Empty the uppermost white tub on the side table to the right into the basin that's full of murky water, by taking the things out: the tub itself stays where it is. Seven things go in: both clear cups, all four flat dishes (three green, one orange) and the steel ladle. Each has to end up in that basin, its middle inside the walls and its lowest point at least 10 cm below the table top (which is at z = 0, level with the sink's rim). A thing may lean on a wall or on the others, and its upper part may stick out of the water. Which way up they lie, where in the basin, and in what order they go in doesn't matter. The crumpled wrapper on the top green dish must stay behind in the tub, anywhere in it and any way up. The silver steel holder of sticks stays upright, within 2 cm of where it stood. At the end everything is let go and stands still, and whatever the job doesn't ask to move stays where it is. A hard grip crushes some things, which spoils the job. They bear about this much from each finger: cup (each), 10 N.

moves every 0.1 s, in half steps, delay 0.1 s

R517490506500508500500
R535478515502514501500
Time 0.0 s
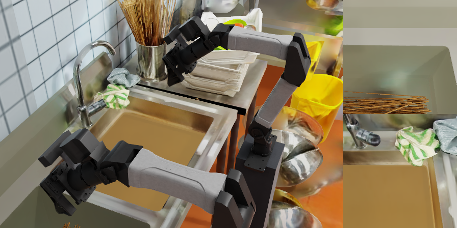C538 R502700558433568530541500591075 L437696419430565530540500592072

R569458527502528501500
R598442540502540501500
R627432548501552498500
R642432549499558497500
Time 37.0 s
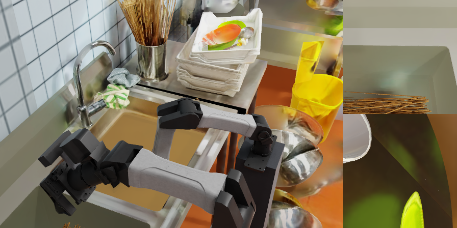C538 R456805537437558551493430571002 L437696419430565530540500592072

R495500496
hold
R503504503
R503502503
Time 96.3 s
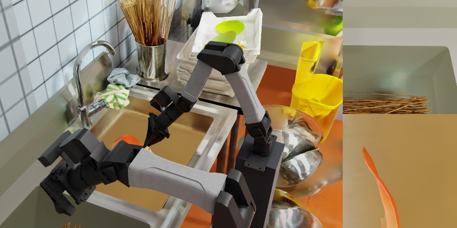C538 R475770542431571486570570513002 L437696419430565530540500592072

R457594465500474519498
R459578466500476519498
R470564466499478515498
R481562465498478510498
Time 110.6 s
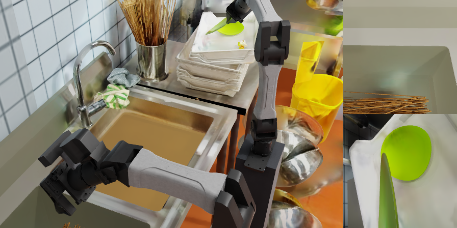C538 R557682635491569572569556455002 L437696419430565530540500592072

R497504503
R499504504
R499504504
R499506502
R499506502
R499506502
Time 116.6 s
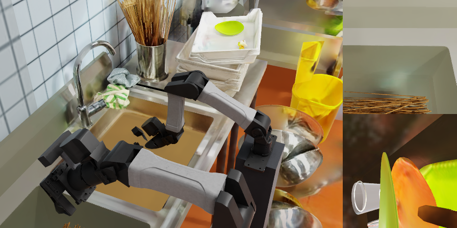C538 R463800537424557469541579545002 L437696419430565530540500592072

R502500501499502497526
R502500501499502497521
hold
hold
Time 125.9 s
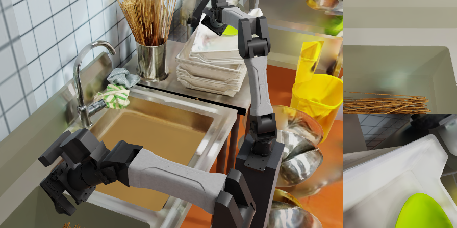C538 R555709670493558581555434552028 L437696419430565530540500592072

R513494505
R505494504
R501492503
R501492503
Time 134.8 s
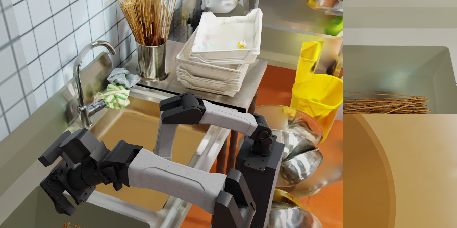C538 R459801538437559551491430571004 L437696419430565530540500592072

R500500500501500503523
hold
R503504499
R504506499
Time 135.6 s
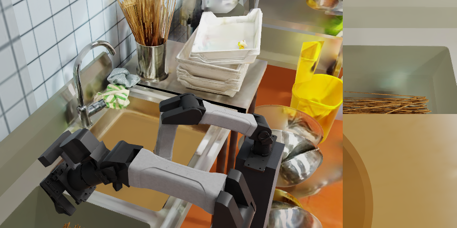C538 R459801537436558551492429570030 L437696419430565530540500592072

R524394475490502498500
R511346498483508507500
R504324518476510513500
R510328531471510511500
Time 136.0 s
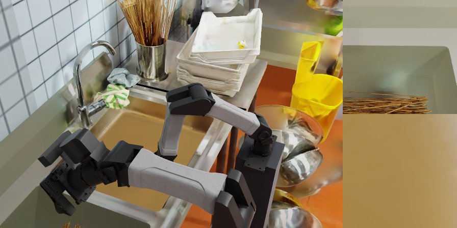C538 R464787534438561549490431572030 L437696419430565530540500592072

R523344542468508506500
R537360545468508501500
R546368538467504497500
R545386527470502494500
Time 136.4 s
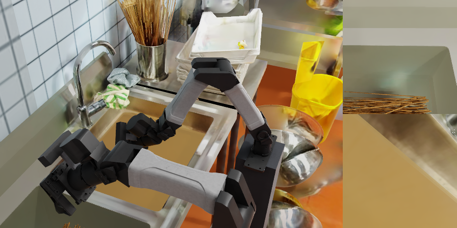C538 R464759541434560545502441581030 L437696419430565530540500592072

R544400520470500494500
R538430514476500491500
R531446509479500493500
R523466502485498495500
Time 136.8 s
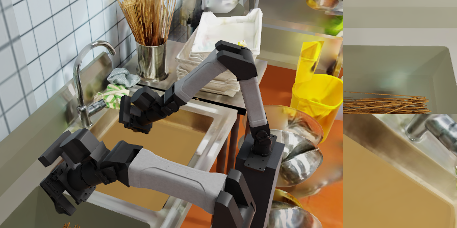C538 R468743545435564540504450586030 L437696419430565530540500592072

R518478498489498496500
R511482498491500497500
R507480498492500499500
R504476501493500502500
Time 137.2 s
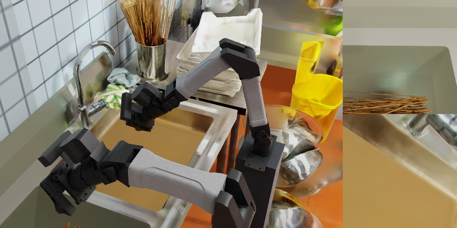C538 R470743545437568538501452588030 L437696419430565530540500592072

R502476501494500504500
R501476503496500505500
R497480501
R497490501
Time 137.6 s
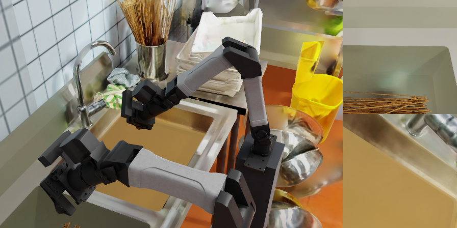C538 R470740545436568536502454589030 L437696419430565530540500592072

hold
R502504501
hold
hold
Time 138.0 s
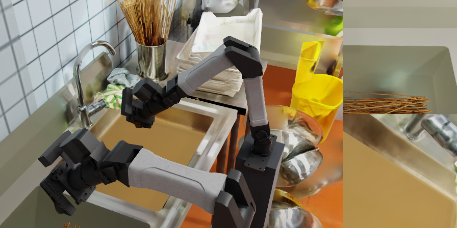C538 R470739545436568536502455589030 L437696419430565530540500592072

hold
hold
hold
hold
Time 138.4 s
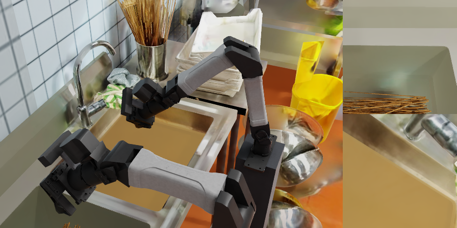C538 R470739545436568536502455589030 L437696419430565530540500592072

hold
hold
hold
hold
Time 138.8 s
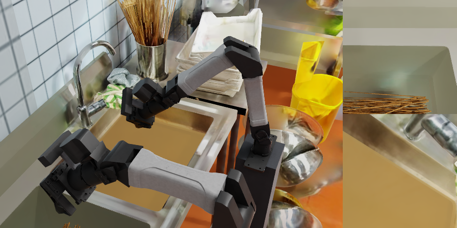C538 R470739545436568536502455589030 L437696419430565530540500592072

hold
hold
hold
hold
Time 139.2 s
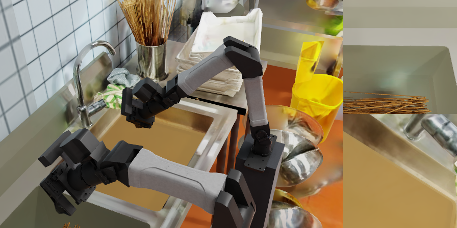C538 R470739545436568536502455589030 L437696419430565530540500592072

done
